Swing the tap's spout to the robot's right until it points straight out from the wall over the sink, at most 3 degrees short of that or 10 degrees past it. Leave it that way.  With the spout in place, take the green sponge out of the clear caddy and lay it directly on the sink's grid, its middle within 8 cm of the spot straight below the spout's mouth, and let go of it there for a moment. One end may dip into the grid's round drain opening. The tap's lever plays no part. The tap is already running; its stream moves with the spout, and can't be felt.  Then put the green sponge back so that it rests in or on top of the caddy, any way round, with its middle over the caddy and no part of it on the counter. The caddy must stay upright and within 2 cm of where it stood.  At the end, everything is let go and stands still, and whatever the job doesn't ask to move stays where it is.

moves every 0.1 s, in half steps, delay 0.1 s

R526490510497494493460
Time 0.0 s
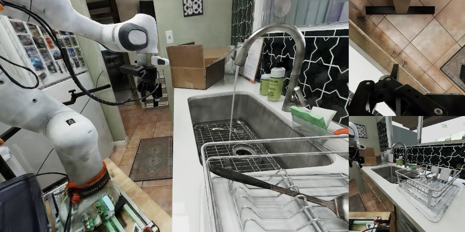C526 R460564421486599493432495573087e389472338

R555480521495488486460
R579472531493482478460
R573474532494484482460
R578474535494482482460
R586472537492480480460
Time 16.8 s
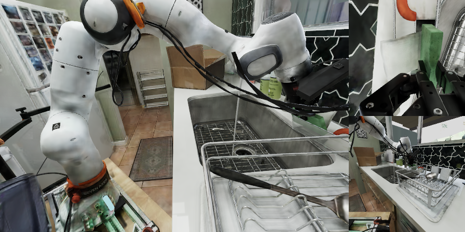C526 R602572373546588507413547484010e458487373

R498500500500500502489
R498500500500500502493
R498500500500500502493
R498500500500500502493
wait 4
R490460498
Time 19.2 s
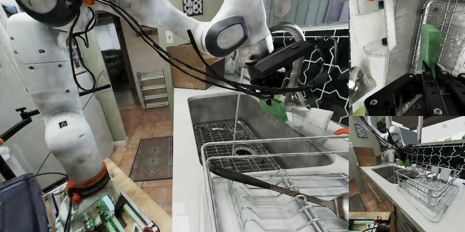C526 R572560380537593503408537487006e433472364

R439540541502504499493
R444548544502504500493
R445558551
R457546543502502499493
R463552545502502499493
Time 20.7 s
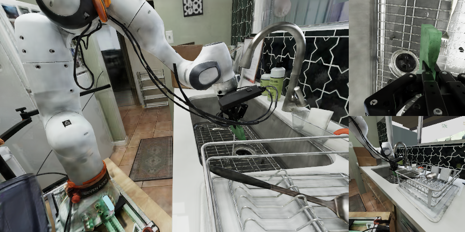C526 R551593400526596500404526491006e436474371

R485562548504506499493
R484566550504506499493
R486568552504506499493
R483576556506506501493
R487560546504506501493
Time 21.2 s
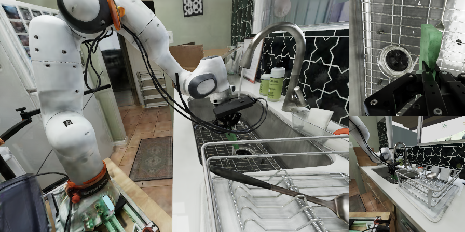C526 R547605408523597499403523493006e441478377

R501564549505506505493
R513564557504508511493
R522560556504508511493
R532566557502508519493
R537564554501508523493
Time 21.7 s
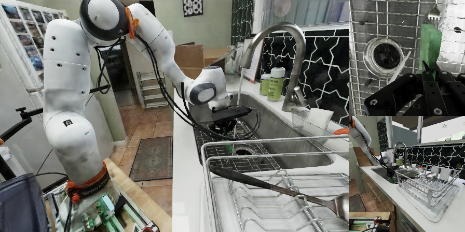C526 R546618417515599499401515497006e448484385

R542558549501508523493
R536540537503506515493
R532538530504506511493
R523536526504504511493
R517534525504504511493
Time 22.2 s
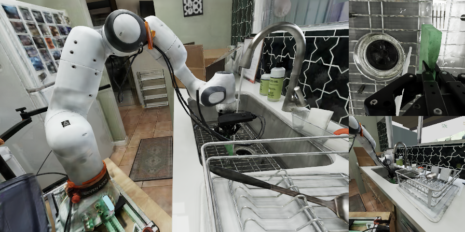C526 R550626422505600498400505500006e456492390

R515530522504502509493
R512528517503502505493
R509524514
R505524512503502503493
R504522511
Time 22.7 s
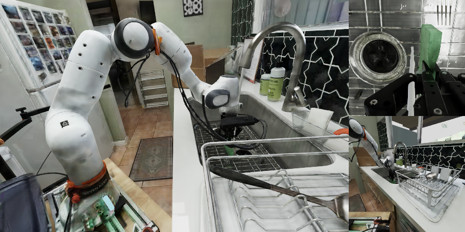C526 R552631423502600498400502501006e460497392

R504520511
R504514509
R506510510
R505504512
R505502512
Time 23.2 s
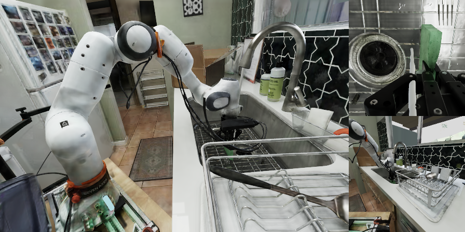C526 R552633424501600497400501501006e461499392

R504502511
R504502509
R503502507
R503502505
R503502503
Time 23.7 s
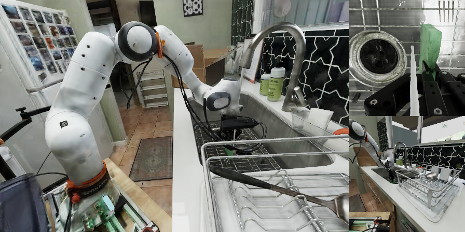C526 R552633425500600499400500502006e461499392

hold
hold
hold
hold
hold
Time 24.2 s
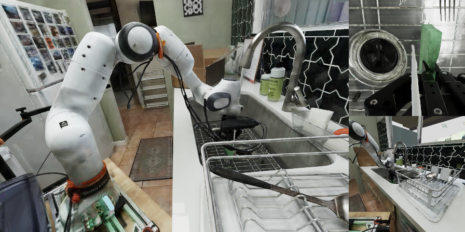C526 R552634425500600499400500502006e462499392

R500500500500498500540
R500500500500498500540
R500500500500500500540
R500500500500500500537
R500500500500500500528
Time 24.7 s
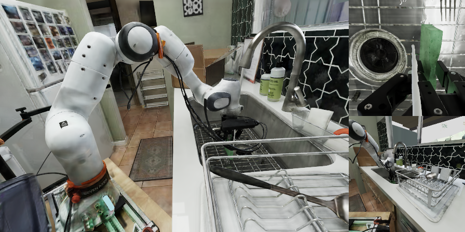C526 R552634425500600499400500501030e462499392

R500500500500500500519
R500500500500500500510
hold
hold
hold
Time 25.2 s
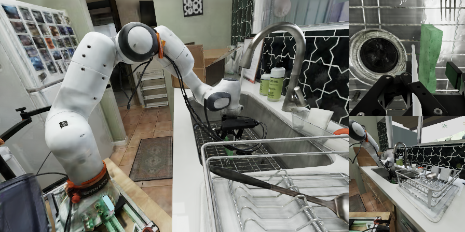C526 R552634425500600499400500501054e462499392

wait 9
R500500500500500500460
R500500498500500500460
R500500498500500500460
R500500500500500500460
R500500500500500500468
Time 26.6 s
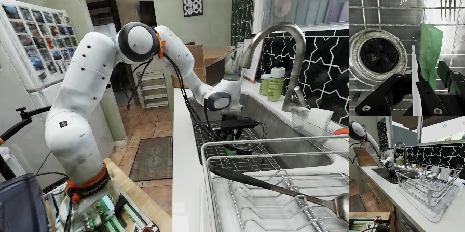C526 R552634425500600499400500501027e462499392

R500500500500500500477
R500500500500500500486
R500500500500500500493
R500500500500500500493
R500500500500500500493
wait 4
R495466495501500496493
R492432490500498490493
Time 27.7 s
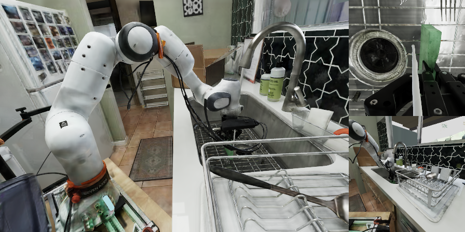C526 R552634425500600500400500501006e461498392

R472400463500494475493
R448376434499490463493
R437362411498490465493
R431394428499494477493
R437392428500496484493
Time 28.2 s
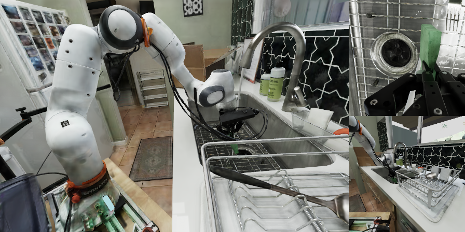C526 R554619419518598501402518497006e453488386

R463386430498494489493
R485372425498494491493
R499360424497494493493
R502358420499494498493
R503358418498494500493
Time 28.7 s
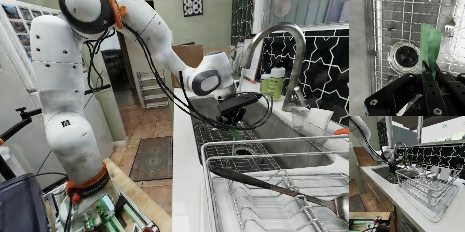C526 R554594406527596502404527494006e439476374

R505360417498494500493
R511360420496492499493
R513362421496492499493
R522366423496492499493
R529370421494494499493
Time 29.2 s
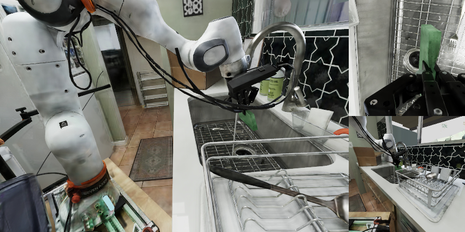C526 R559571393530595504405530491006e431472365

R550386419494494499493
R568400420494494501493
R578432432496494501493
R587458445498494501493
R591480456497494503493
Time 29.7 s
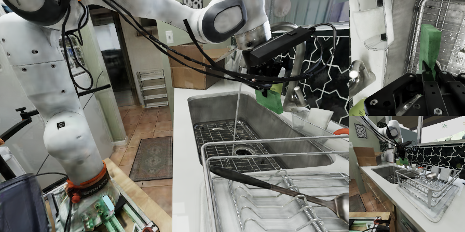C526 R570550379534594504407535486006e431471362

R570496473497496505493
R575504479497498505493
R580508482497498503493
R585506479
R571506480497498503493
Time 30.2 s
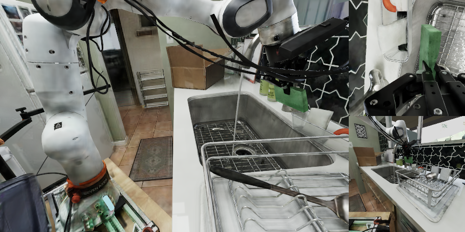C526 R584548374535593504408536484006e442476366

R564510488
R553512500
R548512507
R541512508
R535510508
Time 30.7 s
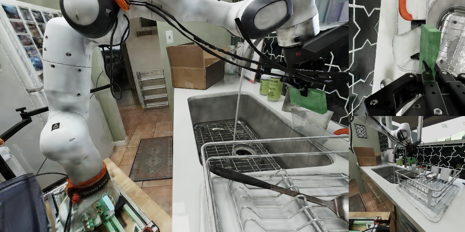C526 R596551372536593503408536483006e452482369

R527508506
R521506505
R519504505
R518504504
R517504506
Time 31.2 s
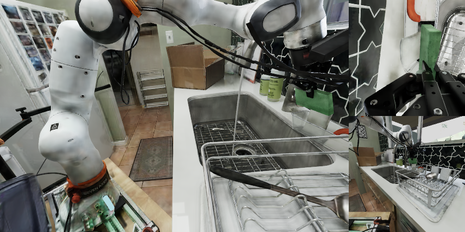C526 R601553372536593503408536483006e458486370

R511502505
R505500505
R501498504
R497498505
R495498505
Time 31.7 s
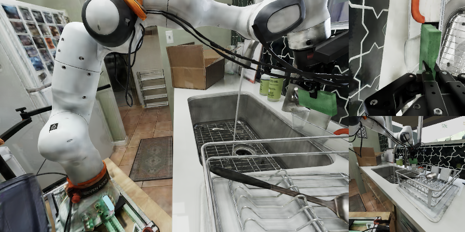C526 R603553372535594503408535483006e460488371

R495498503
hold
hold
hold
hold
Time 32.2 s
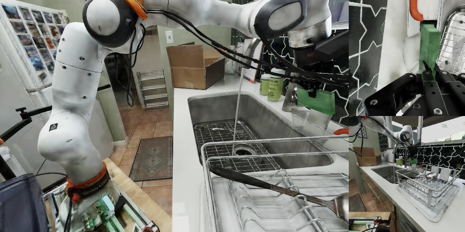C526 R603553373534594503407534483006e461489371

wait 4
R502522500
R504546501
R502562500
R502568499
R503550497
R500540498
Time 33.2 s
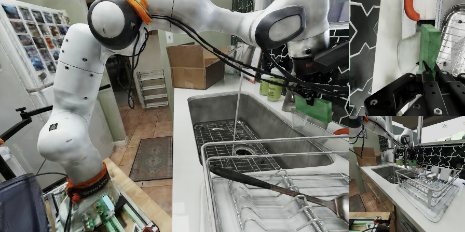C526 R603562373532595503407532483006e462490371

R500530498
R498528500
R498520500
R498520500
R498520500
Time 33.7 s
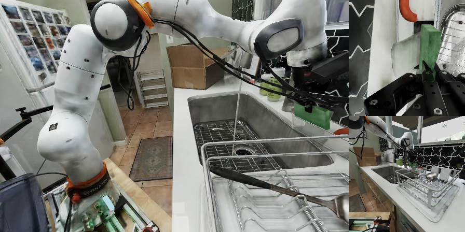C526 R603567373532595503407532483006e463491372

R498520500
R500522498
R500524498
R500518498
R500512500
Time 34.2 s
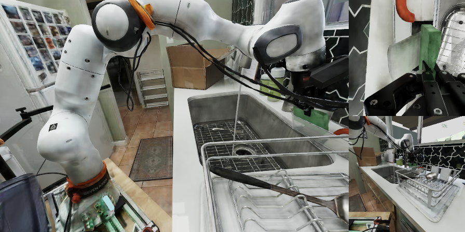C526 R603570373532595503407532483006e463492372

R500506500
hold
hold
hold
R496502499
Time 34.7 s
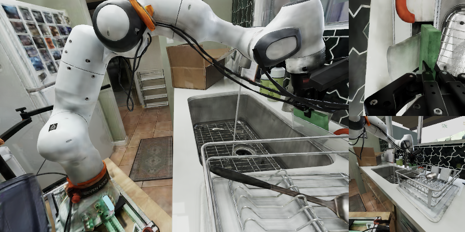C526 R603571373533594503407533483006e464492372

R494502501
R493498503
R493496503
R493494503
R494494501
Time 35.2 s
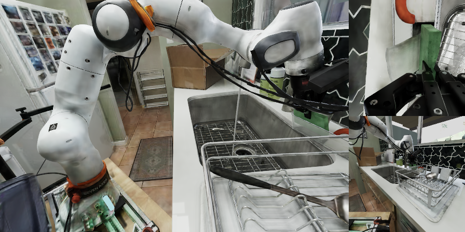C526 R603572373534594503408534483006e463491372

R496496501
hold
hold
hold
hold
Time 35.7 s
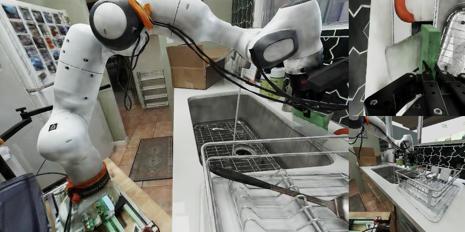C526 R602571373534594504408534483006e462491372

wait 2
R502502499500500500531
R502502499500500500531
R502502499500500500530
R502502499500500500521
R502502499500500500512
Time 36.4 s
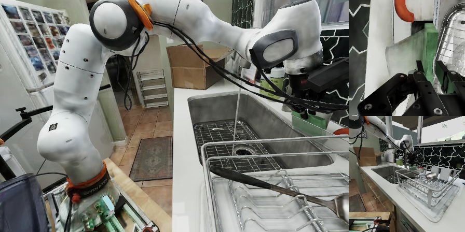C526 R602571373534594504408534483030e462491372

hold
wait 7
R491468496
R479434495
R460400495500500500540
R438374494500500502540
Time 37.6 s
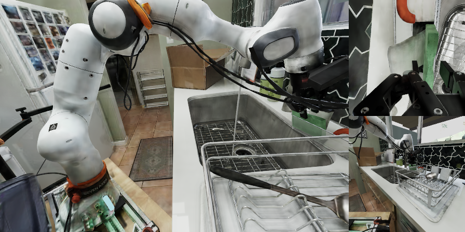C526 R603568372535594504408535483038e461489371

R414360492497500503540
R398358490497500505539
R412402491499502506530
R432448494499504506521
R452488495499506506512
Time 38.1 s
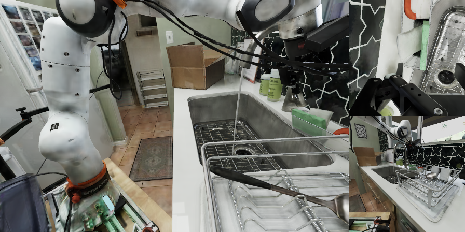C526 R593543371537593506409537481084e450481368

R468508497496506507500
R476512496496506507500
R480504497497506505500
R484498498497506503500
R486494499
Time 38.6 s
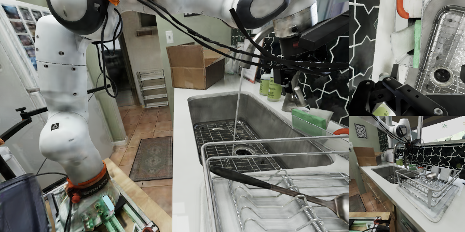C526 R590545371535594505408535482088e448479367

R490492500
R492494498
R497496497
hold
hold
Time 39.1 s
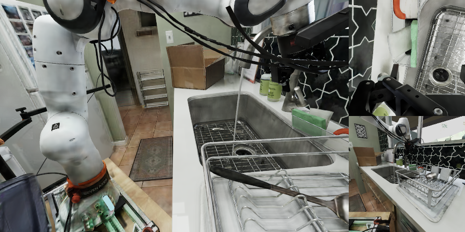C526 R588543371534594504408534483088e446478367

R503504503
R503502503
R503502503
R504500501
R504500501
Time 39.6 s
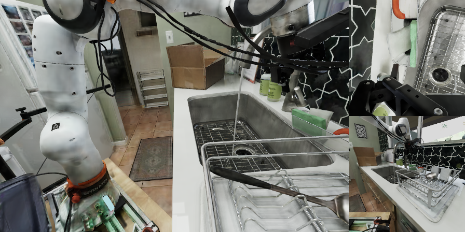C526 R588544371534594504408534483088e446478367

R504500501
R504500501
R504500501
R504500501
R504500501
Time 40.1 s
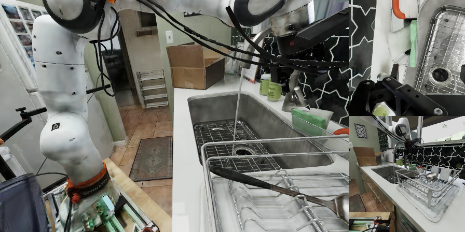C526 R588544371534594504408534483088e446478367

R504500501
R504500501
R504500501
R504500499
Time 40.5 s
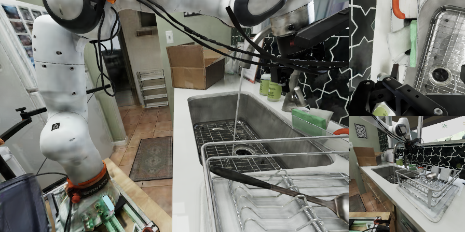C526 R588544371534594504408534483088e446478367

R504500499
R504500499
R504500499
R504500499
R504500499
R504500499
done
